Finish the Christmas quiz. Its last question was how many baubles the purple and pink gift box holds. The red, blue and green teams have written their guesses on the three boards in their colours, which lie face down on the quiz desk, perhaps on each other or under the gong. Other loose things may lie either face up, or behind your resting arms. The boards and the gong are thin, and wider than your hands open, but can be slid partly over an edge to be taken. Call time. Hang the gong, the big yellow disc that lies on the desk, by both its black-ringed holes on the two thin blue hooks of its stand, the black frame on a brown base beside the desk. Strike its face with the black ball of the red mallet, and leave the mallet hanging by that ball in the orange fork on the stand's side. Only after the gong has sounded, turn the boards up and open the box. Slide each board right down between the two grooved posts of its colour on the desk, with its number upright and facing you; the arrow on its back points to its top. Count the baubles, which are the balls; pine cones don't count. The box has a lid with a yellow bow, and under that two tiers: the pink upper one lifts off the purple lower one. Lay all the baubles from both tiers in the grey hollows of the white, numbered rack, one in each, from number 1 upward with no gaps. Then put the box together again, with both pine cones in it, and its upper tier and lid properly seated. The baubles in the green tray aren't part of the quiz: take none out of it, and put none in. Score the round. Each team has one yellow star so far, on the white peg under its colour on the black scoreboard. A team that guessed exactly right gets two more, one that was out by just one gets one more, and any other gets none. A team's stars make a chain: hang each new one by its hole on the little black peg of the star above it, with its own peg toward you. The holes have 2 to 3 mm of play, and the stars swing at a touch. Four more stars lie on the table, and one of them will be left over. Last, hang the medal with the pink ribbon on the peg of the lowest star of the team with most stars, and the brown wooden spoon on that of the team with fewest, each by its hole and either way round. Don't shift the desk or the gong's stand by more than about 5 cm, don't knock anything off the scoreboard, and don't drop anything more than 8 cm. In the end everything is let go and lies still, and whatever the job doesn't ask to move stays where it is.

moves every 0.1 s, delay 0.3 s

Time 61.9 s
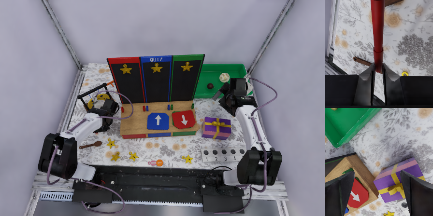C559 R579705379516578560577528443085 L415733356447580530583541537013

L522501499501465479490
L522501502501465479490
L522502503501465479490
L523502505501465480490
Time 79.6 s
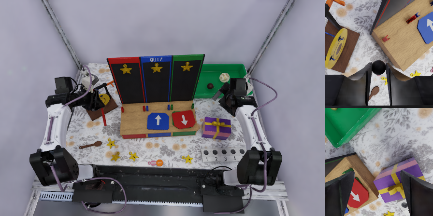C559 R579705379516578560577528443085 L430697376556562556579481442026

L512504537517525495490
L511502548514522493490
L511500552513520491490
L512501548510519490490
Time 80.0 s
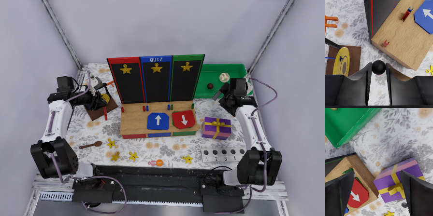C559 R579705379516578560577528443085 L432701380569555548561493421026

L513503544508518490490
L511504538506517490490
L509506533504516490490
L508506524503514490490
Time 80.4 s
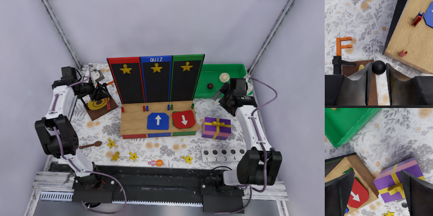C559 R579705379516578560577528443085 L433703396577550540547499412026

L508506517502513490490
L509503506501509491490
L510499501500506491490
L510497497500504491490
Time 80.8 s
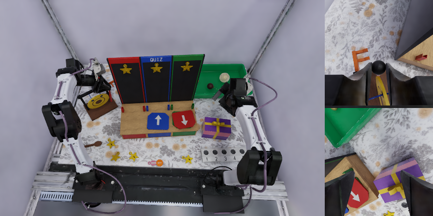C559 R579705379516578560577528443085 L433706408582547532535502406026

L509495499501503491490
L508495501501503492490
L508495502502502492490
L507496503501502493490
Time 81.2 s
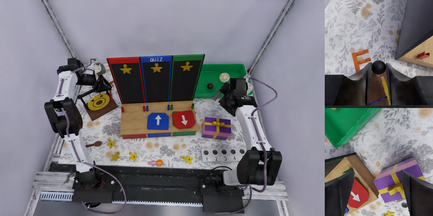C559 R579705379516578560577528443085 L433708408584547528531500405026

L506499501500501494490
L504501501500501495490
L502500500
L501500500
